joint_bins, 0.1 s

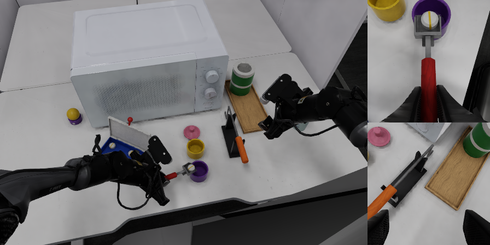R joints -5 58 -41 17 43 -51, 267 -283 202, 55 17 -82, 55 -81 20, 72. L joints -50 92 -39 -43 18 61, 195 26 86, 18 -49 -86, -93 -36 1, 14. Camera -142 37 796, 58 -12 -80, -19 -98 0

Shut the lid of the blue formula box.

128 128 128 128 128 128 185 124 132 117 160 138 94 0
